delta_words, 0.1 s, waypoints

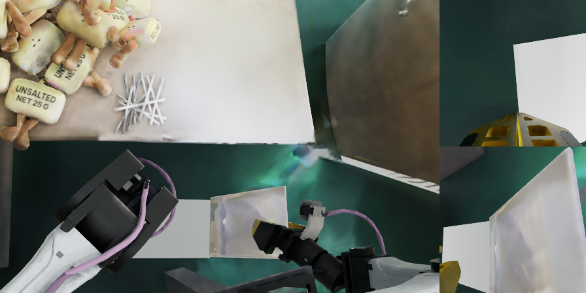R 373 947 2, -44 71 54, 83 55 -4, 87. L 79 1027 5, 33 94 -3, 94 -33 -5, 0. Camera 710, 26 95 17, 96 -26 0

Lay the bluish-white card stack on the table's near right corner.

R left 13 up 11 near 10 tipnear 14 ccw 9 tipleft 6 close 1 L left 2 down 4 near 2 cw 1
